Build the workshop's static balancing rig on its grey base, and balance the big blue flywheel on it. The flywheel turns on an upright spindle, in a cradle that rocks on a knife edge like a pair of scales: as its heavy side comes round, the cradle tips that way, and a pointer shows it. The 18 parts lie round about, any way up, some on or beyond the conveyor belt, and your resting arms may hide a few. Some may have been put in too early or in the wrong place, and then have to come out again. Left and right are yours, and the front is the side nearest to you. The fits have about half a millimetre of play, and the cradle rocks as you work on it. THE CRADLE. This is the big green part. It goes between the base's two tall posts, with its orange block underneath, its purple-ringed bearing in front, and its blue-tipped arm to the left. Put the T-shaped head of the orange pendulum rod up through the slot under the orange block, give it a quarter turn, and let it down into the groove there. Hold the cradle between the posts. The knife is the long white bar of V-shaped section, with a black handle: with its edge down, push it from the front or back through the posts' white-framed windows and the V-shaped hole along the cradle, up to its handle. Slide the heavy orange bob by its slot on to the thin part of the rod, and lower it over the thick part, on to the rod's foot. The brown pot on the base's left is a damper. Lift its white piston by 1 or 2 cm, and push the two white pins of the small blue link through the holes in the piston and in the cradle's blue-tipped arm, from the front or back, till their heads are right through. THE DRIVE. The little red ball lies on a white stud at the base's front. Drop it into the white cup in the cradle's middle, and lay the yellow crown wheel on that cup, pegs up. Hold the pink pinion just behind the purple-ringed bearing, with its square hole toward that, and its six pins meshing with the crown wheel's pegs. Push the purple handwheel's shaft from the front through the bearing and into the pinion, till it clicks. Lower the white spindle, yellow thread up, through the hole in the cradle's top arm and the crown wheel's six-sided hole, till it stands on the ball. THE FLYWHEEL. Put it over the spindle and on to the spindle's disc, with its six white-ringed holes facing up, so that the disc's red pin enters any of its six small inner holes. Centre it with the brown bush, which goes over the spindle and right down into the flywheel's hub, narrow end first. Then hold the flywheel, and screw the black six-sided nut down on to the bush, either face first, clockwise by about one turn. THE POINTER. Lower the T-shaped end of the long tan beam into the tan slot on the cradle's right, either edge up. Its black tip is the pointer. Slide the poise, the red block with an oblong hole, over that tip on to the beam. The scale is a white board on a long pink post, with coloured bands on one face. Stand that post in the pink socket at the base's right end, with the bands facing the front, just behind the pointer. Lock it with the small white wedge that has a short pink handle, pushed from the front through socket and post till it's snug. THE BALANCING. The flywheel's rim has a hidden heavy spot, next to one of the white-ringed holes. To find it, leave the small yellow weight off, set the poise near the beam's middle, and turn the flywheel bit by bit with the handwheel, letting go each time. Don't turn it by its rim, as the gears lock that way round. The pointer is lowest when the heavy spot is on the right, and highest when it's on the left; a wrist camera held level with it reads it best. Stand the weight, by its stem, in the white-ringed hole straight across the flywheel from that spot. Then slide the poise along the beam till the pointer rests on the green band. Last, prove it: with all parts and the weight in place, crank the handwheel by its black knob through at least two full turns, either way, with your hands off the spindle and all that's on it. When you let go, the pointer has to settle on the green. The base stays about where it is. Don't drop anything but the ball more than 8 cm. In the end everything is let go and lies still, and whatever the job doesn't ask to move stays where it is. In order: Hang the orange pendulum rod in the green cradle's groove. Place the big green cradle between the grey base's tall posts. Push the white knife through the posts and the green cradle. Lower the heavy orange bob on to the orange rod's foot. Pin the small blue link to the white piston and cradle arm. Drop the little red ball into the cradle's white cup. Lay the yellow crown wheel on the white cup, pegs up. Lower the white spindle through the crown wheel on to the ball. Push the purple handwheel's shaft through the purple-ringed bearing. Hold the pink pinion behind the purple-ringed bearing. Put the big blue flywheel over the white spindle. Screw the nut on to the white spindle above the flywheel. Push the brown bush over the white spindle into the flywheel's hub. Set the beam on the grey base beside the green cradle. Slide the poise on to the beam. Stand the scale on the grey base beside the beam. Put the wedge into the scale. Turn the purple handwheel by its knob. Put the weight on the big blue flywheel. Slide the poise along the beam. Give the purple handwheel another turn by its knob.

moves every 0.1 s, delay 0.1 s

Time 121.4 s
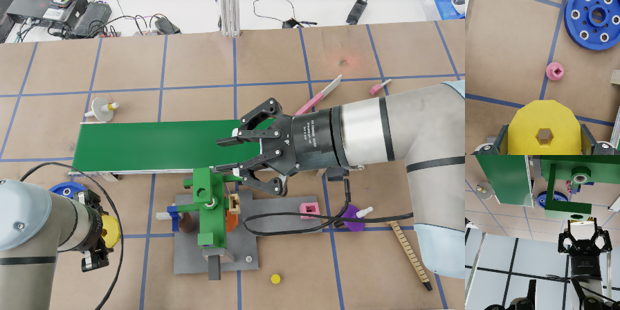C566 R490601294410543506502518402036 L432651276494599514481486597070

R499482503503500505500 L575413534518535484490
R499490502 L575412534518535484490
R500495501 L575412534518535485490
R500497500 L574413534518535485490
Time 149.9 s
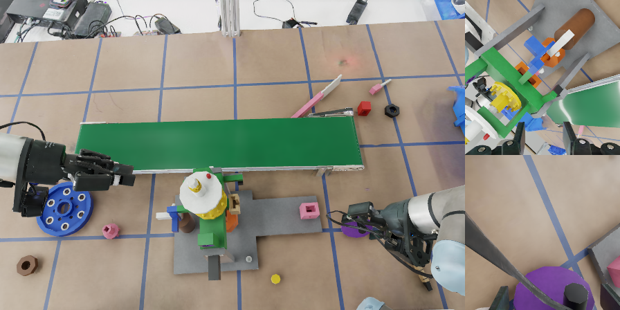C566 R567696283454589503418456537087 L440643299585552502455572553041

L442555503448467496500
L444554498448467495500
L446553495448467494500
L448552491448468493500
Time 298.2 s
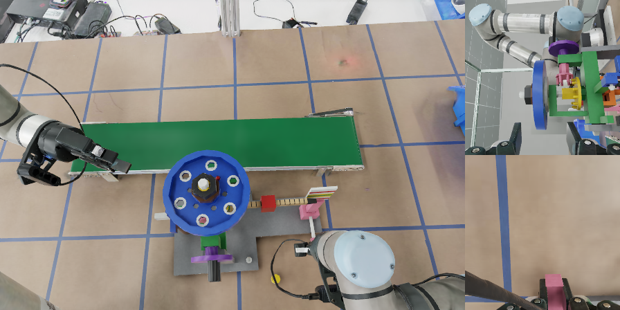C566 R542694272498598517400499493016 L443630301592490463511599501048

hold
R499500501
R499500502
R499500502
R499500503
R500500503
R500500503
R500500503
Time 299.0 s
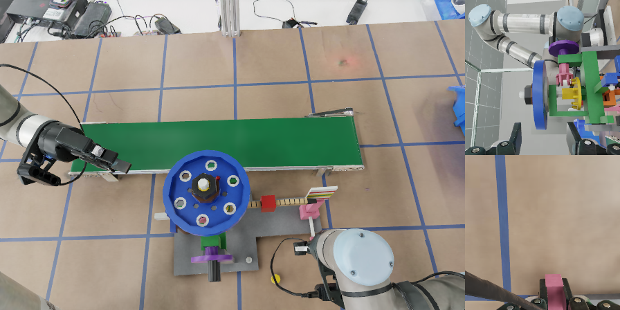C566 R542694273498598517400499493016 L443630301592490463511599501048

R500500503
R500500503
R500500503
R500500504
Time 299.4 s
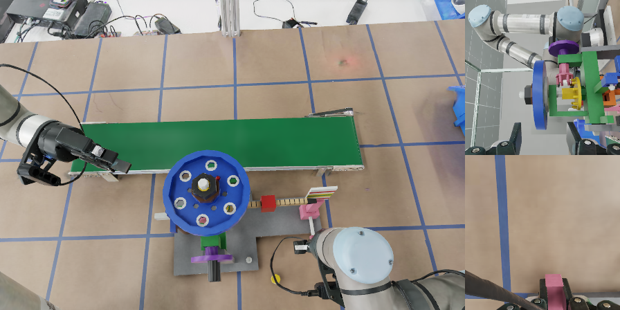C566 R542694274498598517400499493016 L443630301592490463511599501048

R500500504
R500500504
R500500502
hold
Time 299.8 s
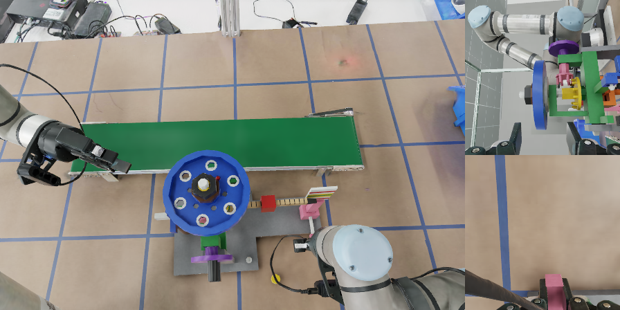C566 R542694274498598517400499493016 L443630301592490463511599501048

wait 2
R500500503
R500500505
R499500508
R499499510
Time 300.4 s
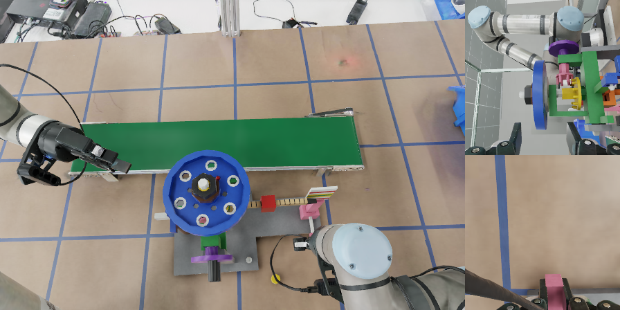C566 R542694275498598517400499493016 L443630301592490463511599501048

R499499511
R499499511
R499500510
R499500508
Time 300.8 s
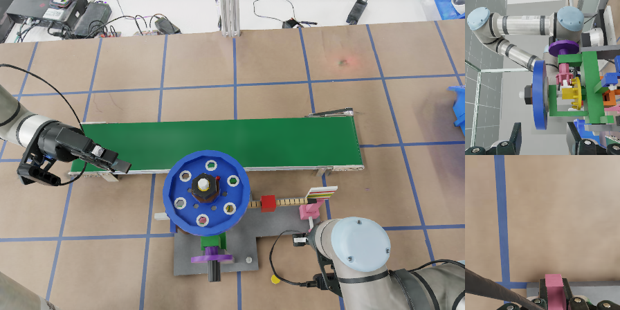C566 R541694278498598517400499493016 L443630301592490463511599501048

R500500507
R500500507
R500500506
R500500505
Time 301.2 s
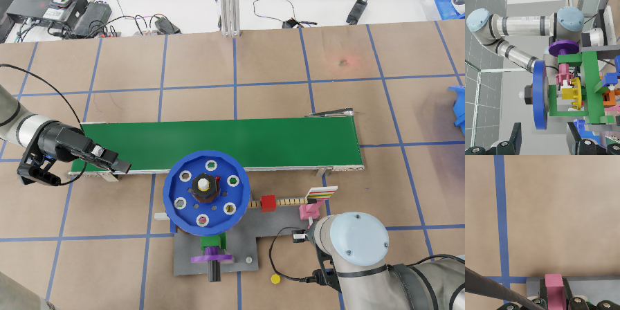C566 R541694280498598517400499493016 L443630301592490463511599501048

R500500504
R500500504
R500500503
hold
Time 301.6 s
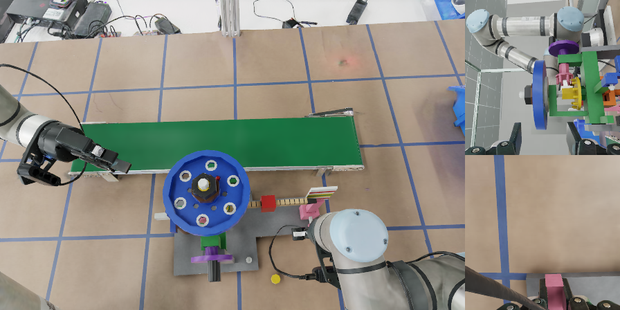C566 R541694281498598517400499493016 L443630301592490463511599501048

hold
hold
hold
hold
R500499501
R500499502
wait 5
R500500501500500500516
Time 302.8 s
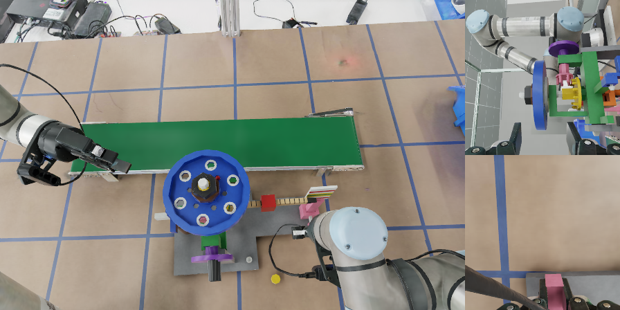C566 R541694281498598517400499493016 L443630301592490463511599501048

R500500501500500500516
R500500500500500500516
R500500500500500500516
R500500500500500500513
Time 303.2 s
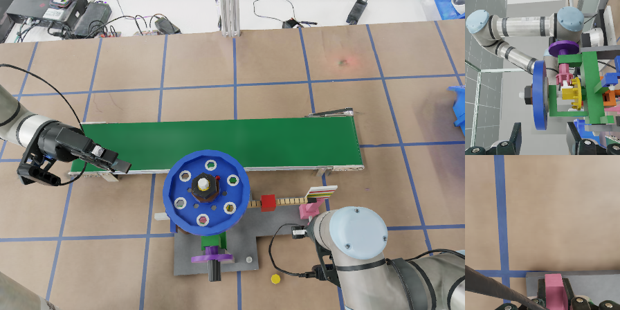C566 R541694281498598517400499493032 L443630301592490463511599501048

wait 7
R500494498
R500487496
R498473491500500500508
R496460488500500500508
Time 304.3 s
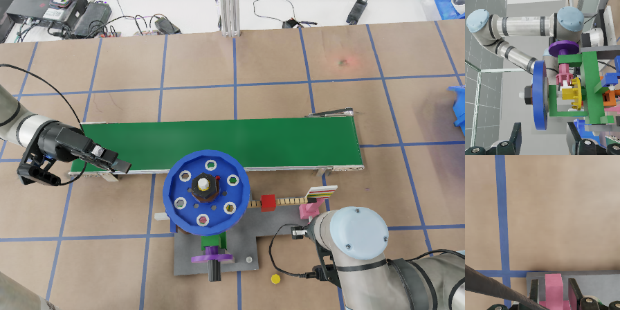C566 R541692281498599517400499493032 L443630301592490463511599501048

R485454485500500500508
R476451484499500501508
R461446479498500501500
R449442474497500501500
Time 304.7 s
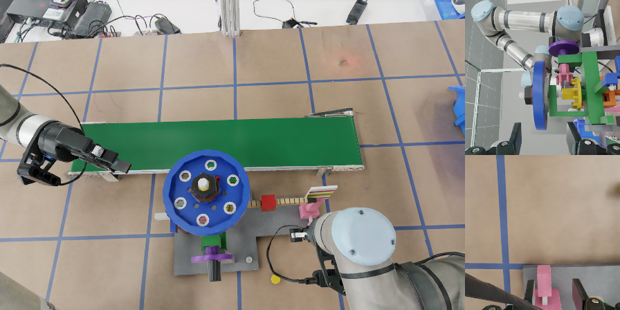C566 R536680277497599516400499493040 L443630301592490463511599501048

R442434465496500501500
R439428458496500501500
R444421450495500501500
R449417445495500501500
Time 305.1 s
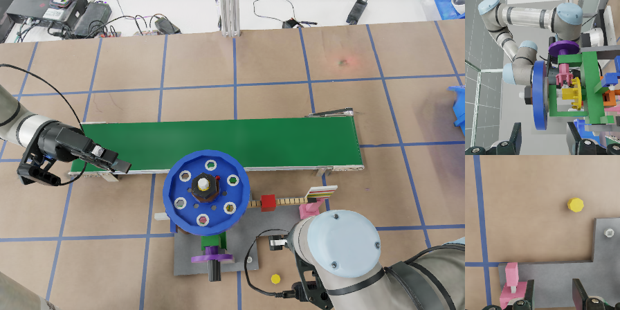C566 R522664268497599513400497493040 L443630301592490463511599501048

R457413441495500500500
R464410439494500500500
R468411444494500499500
R471414449494500499500
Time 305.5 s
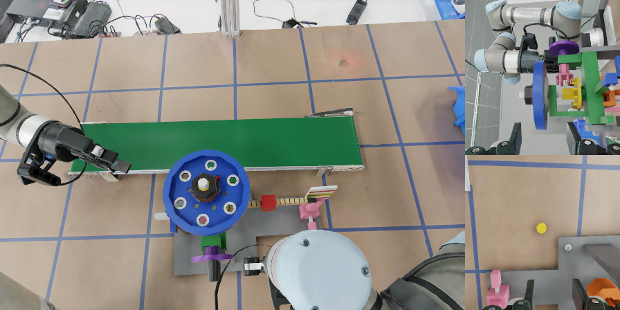C566 R512643254497600508400497493040 L443630301592490463511599501048

R469425463494500498500
R466435475495499498500
R459451492495499498500
R452463504495499498500
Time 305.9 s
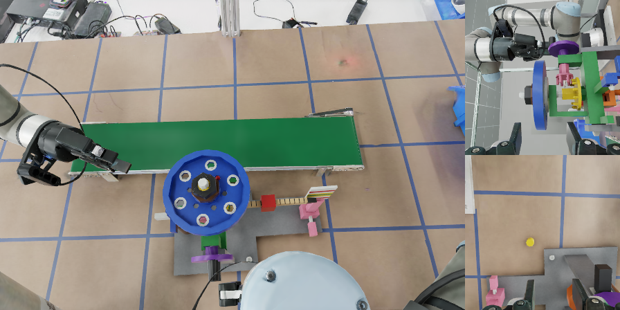C566 R504627247498600503400498493040 L443630301592490463511599501048

R447477515496500498500
R444488521497500499500
R452496520
R461500518
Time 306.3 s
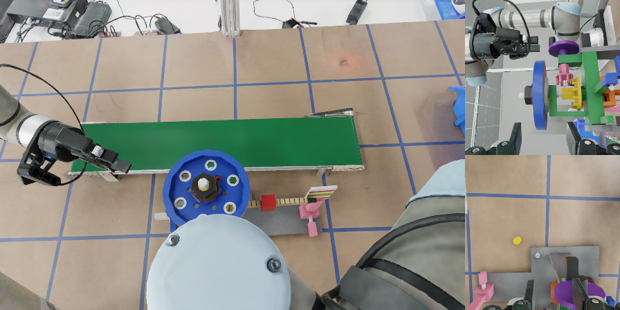C566 R493623251499600501400499492040 L443630301592490463511599501048

R474501512
R484501508
R491501504
R495500502
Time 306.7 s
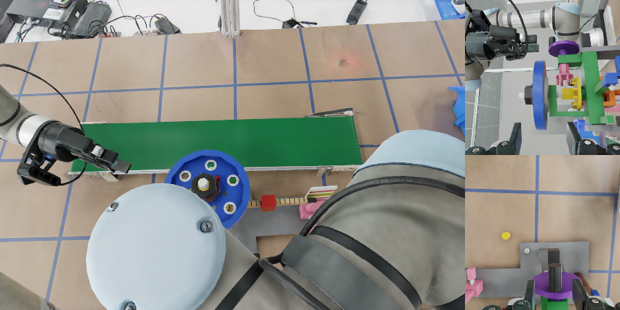C566 R487623254499600500400499492040 L443630301592490463511599501048

R497500501
hold
hold
hold
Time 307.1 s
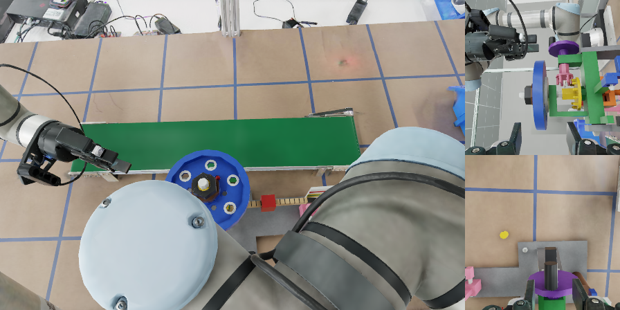C566 R486623254499600500400499492040 L443630301592490463511599501048

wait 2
R501505499
R501511499
R501521499
R501529500
R501530500
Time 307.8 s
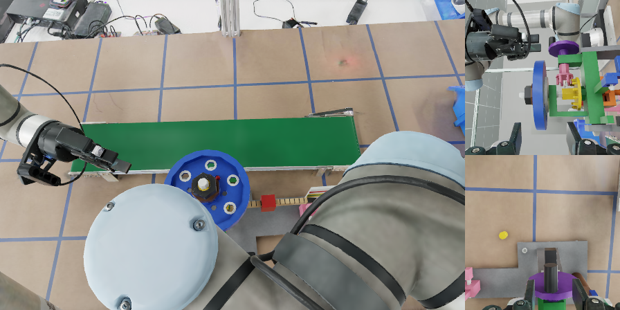C566 R486627254499600500400499492040 L443630301592490463511599501048

R501528500
R501520500499500499460
R501513500499500499460
R501508500499500499460
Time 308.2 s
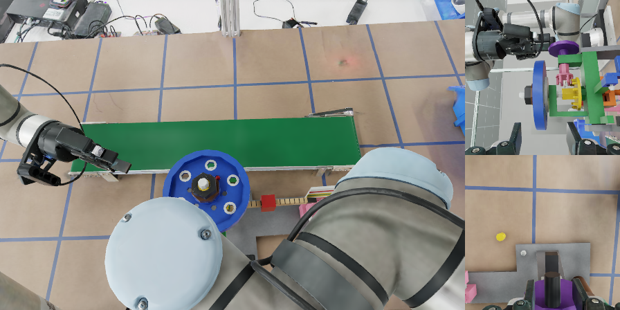C566 R486632254499600500400499492034 L443630301592490463511599501048

R501504501
R501503501500500500471
R501502501500500500483
R501502501500500500484
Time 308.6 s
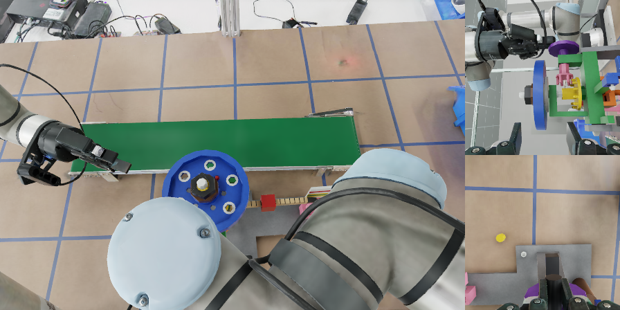C566 R486633254499600500400499492016 L443630301592490463511599501048

R501501501500500500484
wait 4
R498500501
R495500501
R491500500
R487499500
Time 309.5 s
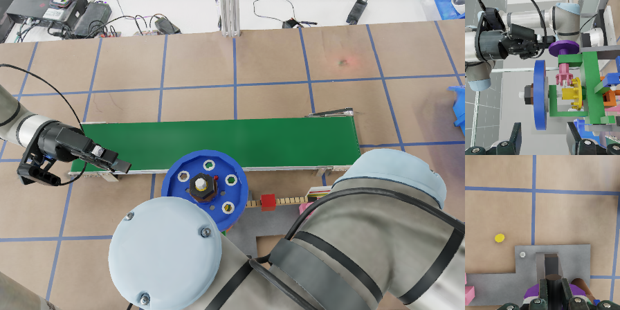C566 R485633254499600499400499492016 L443630301592490463511599501048

R485500500
R484501500
R484503500
R484505500
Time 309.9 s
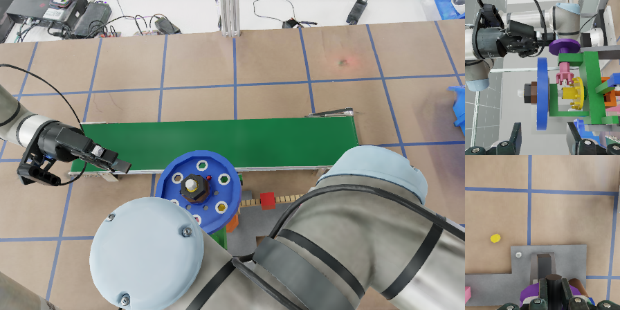C566 R481633253499600499400499492016 L443630301592490463511599501048

R485507500
R487509500
R489511500
R490513500
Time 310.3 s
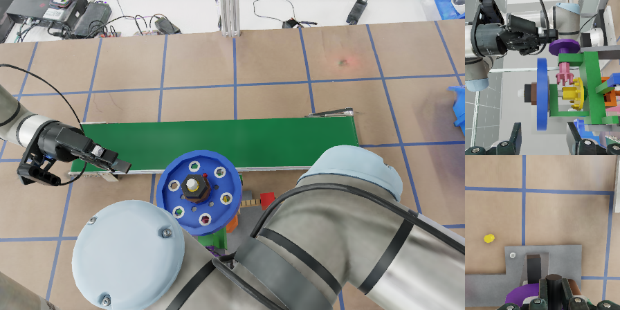C566 R478635253499600499400499492016 L443630301592490463511599501048

R493514500
R496515500
R500515500
R504515500
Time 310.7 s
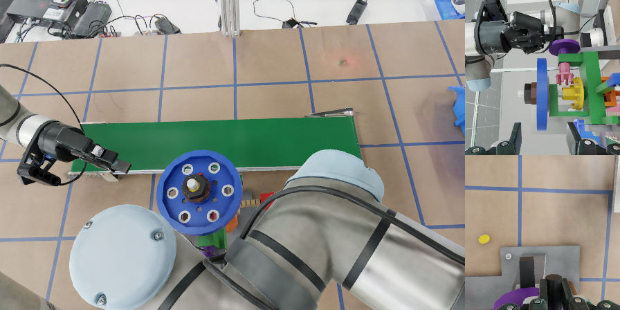C566 R477639253499600500400499492016 L443630301592490463511599501048

R507515500
R509514500
R510512501
R510510501
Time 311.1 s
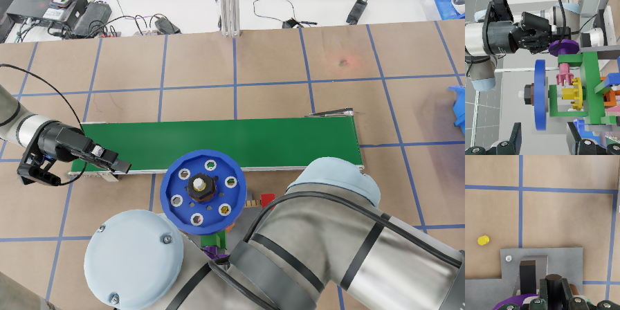C566 R479642253500600499400500492016 L443630301592490463511599501048

R507507501
R505504501
R503502500501500500524
R502500500501500500524
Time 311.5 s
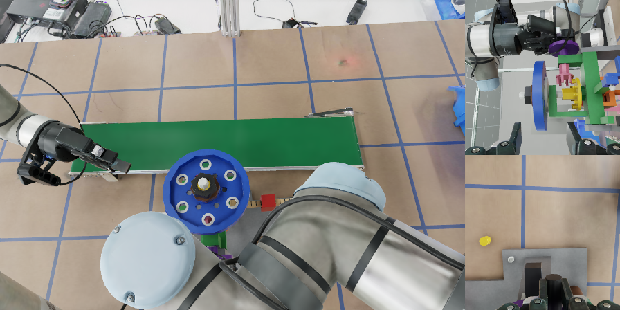C566 R480644253500600499400500492016 L443630301592490463511599501048

R501499500501500500524
R500499500500500500524
R500499500500500500519
hold
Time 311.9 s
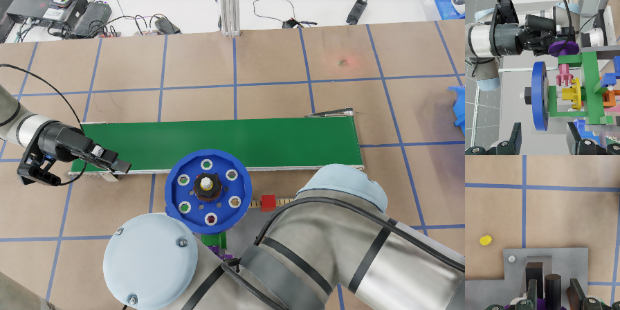C566 R480644254500600500400500492040 L443630301592490463511599501048

hold
hold
hold
hold
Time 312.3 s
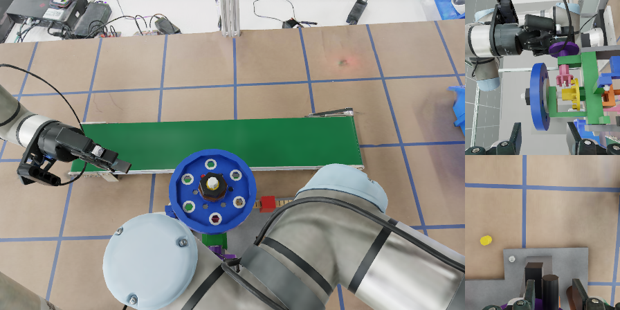C566 R480644253500600500400500492040 L443630301592490463511599501048

hold
hold
hold
hold
hold
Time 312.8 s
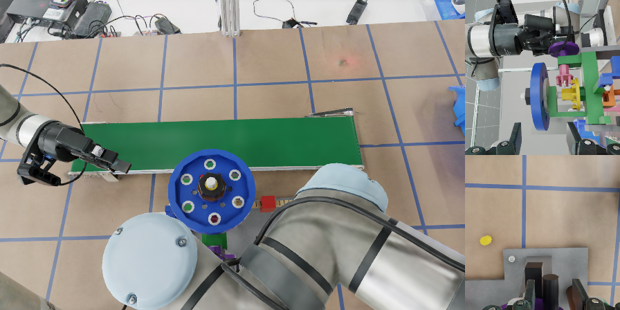C566 R480644253500600500400500492040 L443630301592490463511599501048

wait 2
R501500500
R503501500
R503501500500500500460
R503501500500500500460
R502500501500500500460
hold
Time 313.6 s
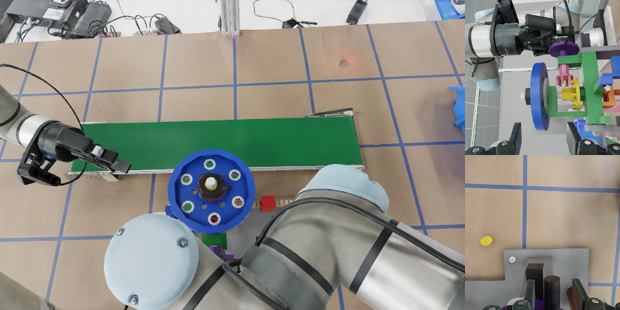C566 R481644253500600500400500492029 L443630301592490463511599501048

R500499501500500500471
R500499500500500500483
R500499500500500500483
R500500500500500500483
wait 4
R500501500
R501501500
R504504501
R507507501
